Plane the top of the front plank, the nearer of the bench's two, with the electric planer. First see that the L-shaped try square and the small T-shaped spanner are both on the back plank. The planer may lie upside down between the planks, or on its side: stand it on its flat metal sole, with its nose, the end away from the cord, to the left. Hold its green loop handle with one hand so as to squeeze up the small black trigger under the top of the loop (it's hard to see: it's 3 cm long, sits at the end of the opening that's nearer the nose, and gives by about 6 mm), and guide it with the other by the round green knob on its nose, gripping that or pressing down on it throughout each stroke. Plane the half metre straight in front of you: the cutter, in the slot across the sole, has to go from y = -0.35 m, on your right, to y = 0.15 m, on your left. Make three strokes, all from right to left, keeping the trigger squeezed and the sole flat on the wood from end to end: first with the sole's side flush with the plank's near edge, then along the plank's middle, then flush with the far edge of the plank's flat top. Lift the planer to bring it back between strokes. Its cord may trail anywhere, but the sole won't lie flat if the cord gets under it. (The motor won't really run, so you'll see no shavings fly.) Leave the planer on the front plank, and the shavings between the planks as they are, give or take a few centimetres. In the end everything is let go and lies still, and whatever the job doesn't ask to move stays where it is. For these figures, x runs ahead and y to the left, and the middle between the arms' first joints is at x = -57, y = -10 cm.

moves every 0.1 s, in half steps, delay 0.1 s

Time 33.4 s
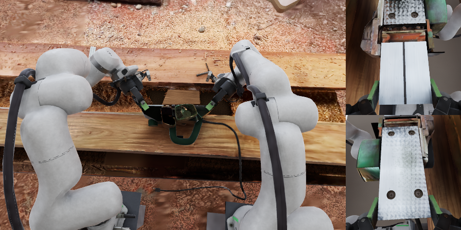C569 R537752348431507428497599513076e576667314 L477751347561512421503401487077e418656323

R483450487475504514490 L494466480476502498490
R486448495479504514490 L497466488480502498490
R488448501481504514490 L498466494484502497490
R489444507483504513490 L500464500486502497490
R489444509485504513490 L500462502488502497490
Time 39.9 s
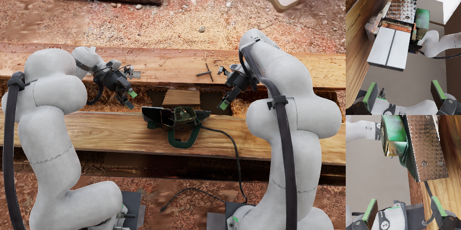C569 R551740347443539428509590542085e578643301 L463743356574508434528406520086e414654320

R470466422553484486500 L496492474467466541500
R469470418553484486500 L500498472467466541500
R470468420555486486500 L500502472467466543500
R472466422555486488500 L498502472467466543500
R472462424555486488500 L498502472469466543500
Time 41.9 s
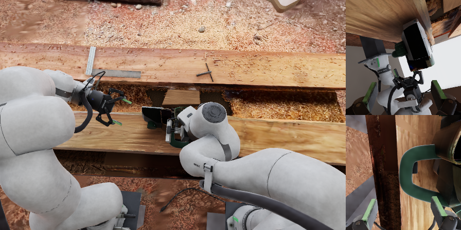C569 R519745313487599500503501600085e581609237 L458739342588541474539473588086e423619287

R463508513512500497500 L495508492484484523500
R467506515508502497500 L496508494487486519500
R473502516 L495508492484484523500
R480498520 L493508491480480530500
R482496522 L493508491480480528500
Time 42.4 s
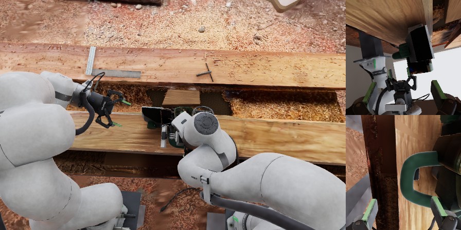C569 R516747312490599506501494600085e580609238 L457739340586546477533484593086e425616282

R484494521 L493504489482482528500
R483496519 L491504489482482530500
R487496517 L491506491486486525500
R491498513 L492508495489490519500
R498500506 L492510497493496515500
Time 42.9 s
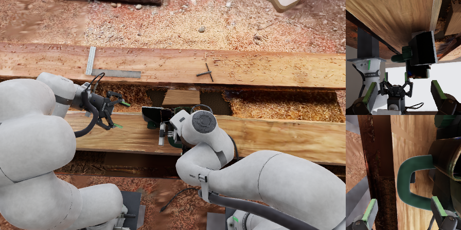C569 R514746314489599507502493600085e579609239 L458738338583553481525496597086e427613275

L490512499495498512500
R506500500 L490514501495498512500
R506498498 L490514501495498512500
R504498496 L492512499497500510500
R502498496 L496506498499502508500
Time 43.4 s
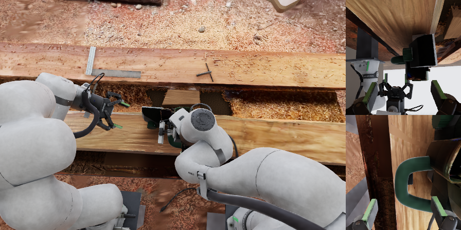C569 R514747315489599507503494600085e578609240 L457739338581555482523499597086e427613274

R502496496
R502496498
R500496498
R500496498
R500496498
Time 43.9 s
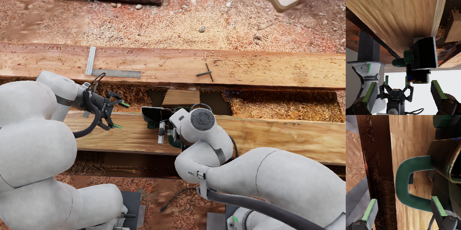C569 R514747315490599506503494600085e578609240 L457739338579558481524500597086e428612273

R502496498
hold
hold
hold
hold
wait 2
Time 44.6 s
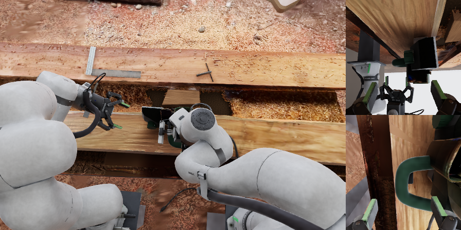C569 R514746315490599506503494600085e578609240 L457739338579558481524500597086e428612273

hold
R500512500500500500468
R496522500498502500468
R492538505498504500471
R489552509498504500480
R485568511498506502489
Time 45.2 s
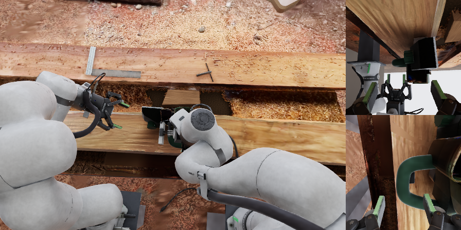C569 R514748314490599505503495600059e577609241 L456739338579558481524500597086e428612273

R481572514498506502500
R481562514498506502500
R479556514
R477548514
R477542514500504504500
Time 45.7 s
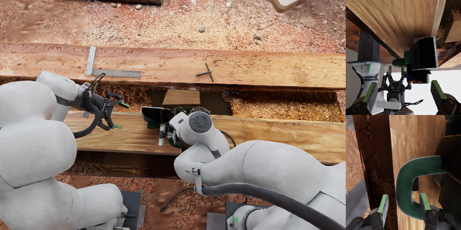C569 R514757314491600504503496600052e572611248 L456739338579558481524500597086e428612273

R477538514
R479532512
R477530512
R477530512
R477532512
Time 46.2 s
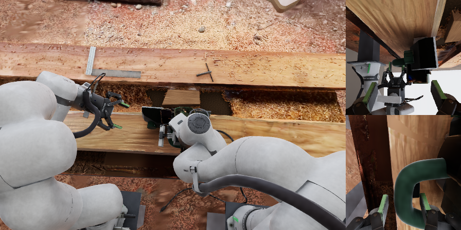C569 R514761315491600504504496600052e569612253 L456739338579558481524500597086e428612273

R479532510
R479528510
R479522510
R479518510
R481514510
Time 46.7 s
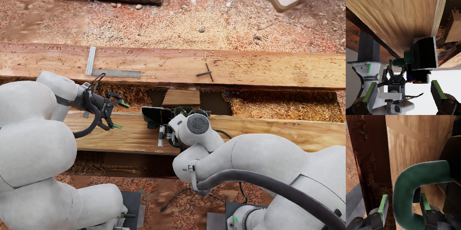C569 R514763315491600504504496600052e567613255 L456739338579558481524500597086e428612273

R481514508
R481514508
R484514505
R488510503
R494506502
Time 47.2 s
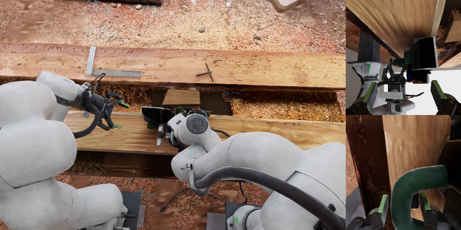C569 R512765316490599505505496600052e566613256 L456739338579558481524500597086e428612273

hold
hold
hold
R502496500
R502496500
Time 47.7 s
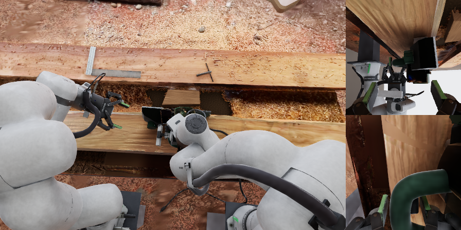C569 R511766316489599505505496600052e565614258 L456739338579558481524500597086e428612273

R502496500
R502496500
R502496500
R502496498
R502496500
R502496500
R502496500
R502498500
R504498498
R504500498
R504500498
R504500496
R504500496500500498460
R504500496500500498460
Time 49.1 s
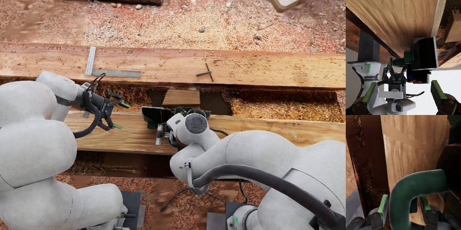C569 R511765317489599505505496600049e565614258 L456740338579558481524500597086e428612273

R504500496500500498460
R502500496500500498460
R502500504500502500467
R502502504500502500467
R502502504500502500467
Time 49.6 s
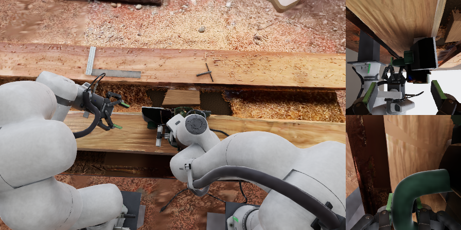C569 R511765316490599504505496600032e565614257 L456739338579558481524500597086e428612273

R502502504
R502502504
R502502504
R502502504
R501496508
R499490510502502500490
R495480508498502502490
R493468507494502502490
R492456505484500501490
R492446501474498502490
R490434499464496503490
R487424493456494504490
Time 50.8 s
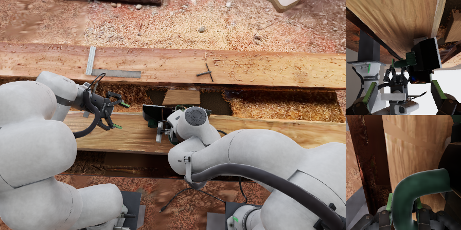C569 R512762317491600497506504600032e566613257 L456739338579558481524500597086e428613273

R484414495450492504490
R478408500446492506490
R472406504444490508490
R463408513443490511490
R459414517443490513490
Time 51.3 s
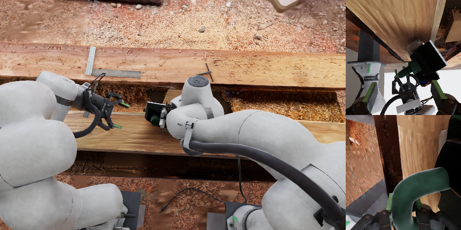C569 R516751318493594466507535593032e568614260 L456739338579558481524500597086e428613273

R457418517441490513490
R457422513441490513490
R457424509439492513490
R457422511439492515490
R457416513439492515490
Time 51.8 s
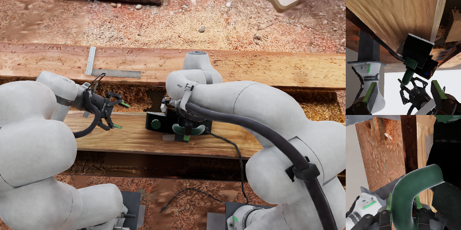C569 R517743320494576436507565576031e565622275 L456739338579558481524500597086e428613273

R459408515439492517490
R459396515439492517490
R459388515439494519490
R459378515437494519490
R461372511437494519490
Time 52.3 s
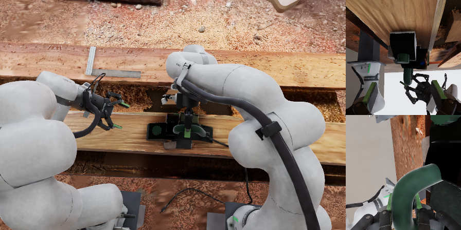C569 R518741321495551414506586550031e561636292 L456739338579558481524500597086e428613273

R465368509437494517490
R466368505437494515490
R470368502439494515490
R472374500441494515490
R476376500441494515490
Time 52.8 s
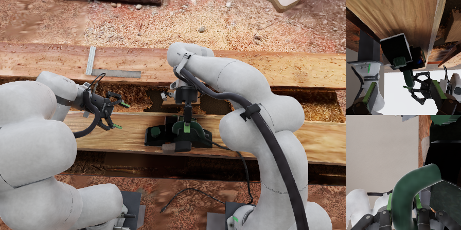C569 R517737322496525403504597525031e560651304 L456739338579558481524500597086e428613273

R478380500447494514490
R482382497453494514490
R484384497463496515490
R484384495467496515490
R486388497473496514490
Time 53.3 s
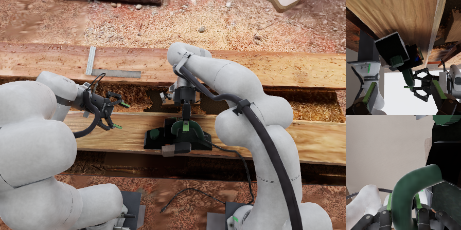C569 R516737323496510401504599510031e559662309 L456739338579558481524500597086e428613273

R486390495473496514490
R485394491473496514490
R483400489473496514490
R483412489475496514490
R483422489477496514490
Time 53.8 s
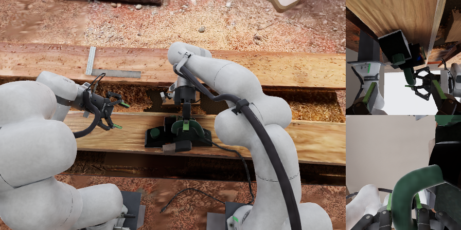C569 R516738324496510401504599510031e559664310 L456739338579558481524500597086e428613273

R481434489479498514490
R481444491481498512490
R479458492483498511490
R479470494483498511490
R479482494485498511490
R480492496487500513490
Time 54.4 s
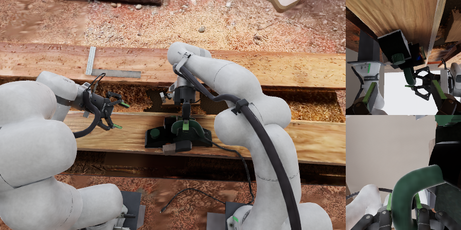C569 R516738324497509401505599509031e559665310 L456739338579558481524500597086e428613273

R480494496489500513490
R480502498491500513490
R478508498491500511490
R478514498493500511490
R478518498493500511490
R478524500493502511490
R478530500495502510490
R476536500495502510490
R476536502495502510490
R476534502497502510490
R476534502497502510490
R476534504497502510490
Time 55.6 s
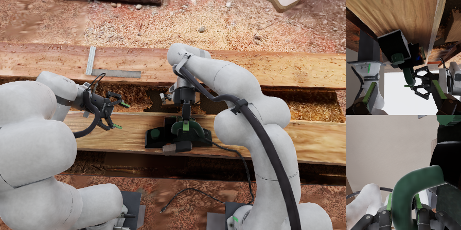C569 R516738323497507400504600507032e559666310 L456739338579558481524500597086e428613273

R476534504497502510490
R476534504499502510490
R476534504499502510490
R474534506499502510490
R488530497504502506490 L511506489500498500484
R499528488508500501490 L522512480500496500484
R500528480516500501490 L539520465500492500487
R500526474520500500490 L552528452500492500500
R498524476520500502490 L545526456502494504500
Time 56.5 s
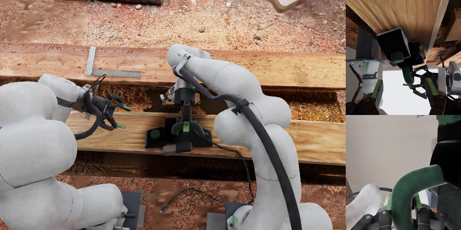C569 R517738322497509400505599509031e559664310 L459740336581555482522501598070e428612273

R496522476520500502490 L541526459505494508500
R496520478518500503490 L533520463505494510500
R496520478518500503490 L531518465507494509500
R496518480516500503490 L527516466507496509500
R497516484514500503490 L520512472507496509500
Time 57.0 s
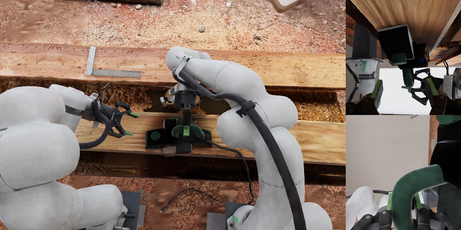C569 R517740319497518402505598517031e560656306 L467744330583554484518502598071e429612272

R497516486512500503490 L516510475507498509500
R497514488510500503490 L514510479507498509500
R497514488510500503490 L514512479507498509500
R497514488510500503490 L516514477505498510500
R497514488510500503490 L516514477505498510500
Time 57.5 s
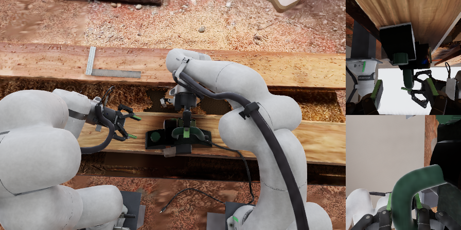C569 R517740317497521402505598521031e560652304 L469745328583554485517502599071e430612270

R497514488510498503490 L512512479505498510500
R497512490508498501490 L509510483507498509500
R495512492506498502490 L505506486507498509500
R496510494506498502490 L503506488507498509500
R496510494506498502490 L501506488507500509500
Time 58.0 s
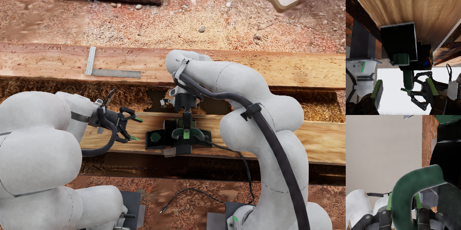C569 R517741317497524403505597523031e560650303 L471746327583554486516502599071e431611269

R496510494 L501506488505500510500
R496510496 L501504490505500508500
R496510498 L501500492
R496508498 L500500496
R496508498
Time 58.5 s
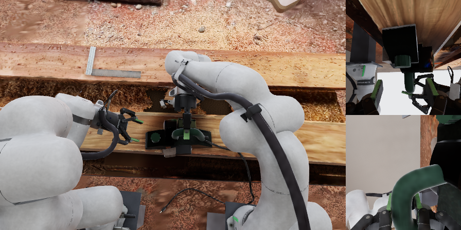C569 R517741316498525403505597525031e560649303 L471747325581558487516500599071e432611267

R496508498
R496508498
R496508498
R496508498
R496508498
R496508498
R496508498
R496508498
R496508498
R496508498
R496508498
R496508498
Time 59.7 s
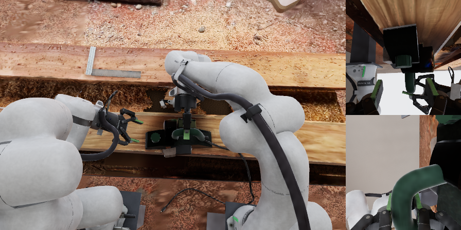C569 R517741316498526403505596526031e559649302 L471747325581558487516500599071e432610266

R496508498 L500500504
R496508498 L500498504
R496508498
R496508498
R496508498
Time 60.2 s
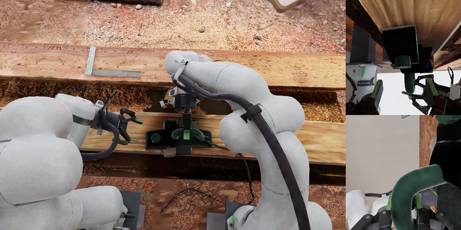C569 R517741316498526404505596526031e559649302 L471747325581558487516500599071e432611266

R496508498
R496508498
R498504498500500502538 L516508497
R500500500500500500538 L530518494
R498500500502506504538 L547530488
R496492500502512506531 L555542486
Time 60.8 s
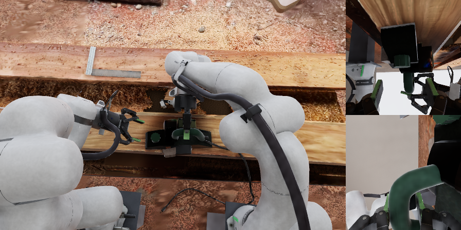C569 R517742317498528404505596528043e559648302 L473747326581557488515500599071e432611267

R498484496498512506523 L541538485
R494478494499518510514 L535538483
R489476493499524514506 L527534486
R489476491499526514500 L523530488
R489474491499528516500 L521528488
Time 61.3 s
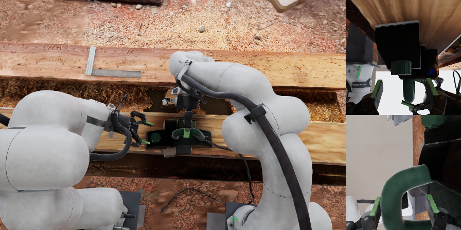C569 R517745318490533406504594533070e561646301 L482752324581557487515502599071e434612273

R489474489499526516500 L519526488504502502500
R487472489499526516500 L515524491506502502500
R487472489497522514500 L511520491506504502500
R487472489497522514500 L509520493506504502500
R485474491499524516500 L510518495506502504500
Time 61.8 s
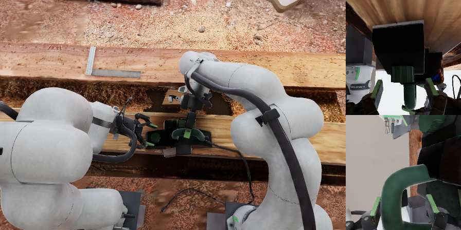C569 R516745318475536410502593537070e565640298 L486755323582556487515502599071e435613276

R483476491499526516500 L510518497506502504500
R485474491499526516500 L508516497506502504500
R485474491499526516500 L504512496504504502500
R485472491497520512500 L500510498504504502500
R485472491495514510500 L498508498506504502500
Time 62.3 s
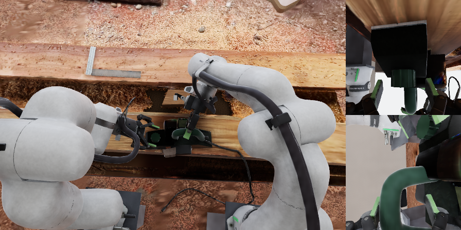C569 R515746318461538416501591541070e568636295 L488757322582556487514502599071e436614277

R485472493495508508500 L498508498506504502500
R484472495494506506500 L498508498506504502500
R484472495493506507500 L498506498
R484472495493506507500 L498504498
R488476495493504507500
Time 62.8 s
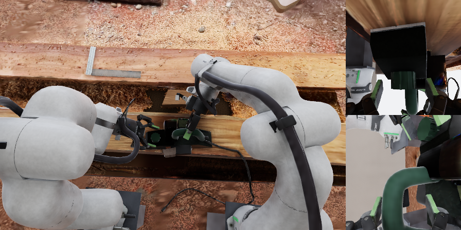C569 R515745318458538418501591541070e569634293 L487758322581557487516500599071e436614278

R494480494494502504500
R498484496494500502500
R500490498
R500496500
hold
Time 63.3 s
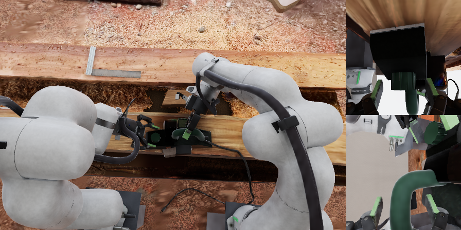C569 R514742317456534417499592539070e570633293 L487758322581557487516500599071e436614278

hold
hold
hold
hold
hold
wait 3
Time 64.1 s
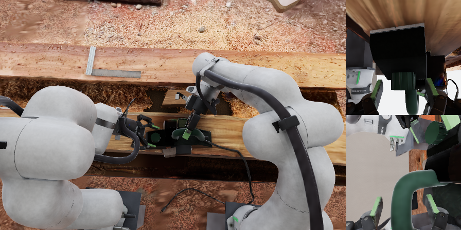C569 R514742317456534417499592539070e570634293 L487758322581557487516500599071e436614278

hold
hold
hold
hold
hold
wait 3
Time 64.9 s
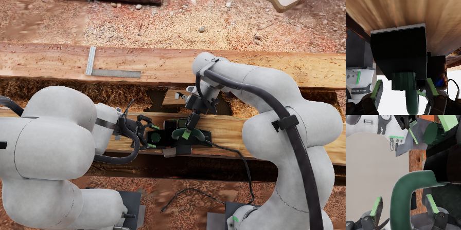C569 R514742318456534417499592538070e570634293 L487758322581557487516500599071e436614278

hold
hold
hold
R500498498502500500460 L500498502500498500460
R500498498502500500460 L500498502500498500460
R500496498500500500460 L500496500500500500460
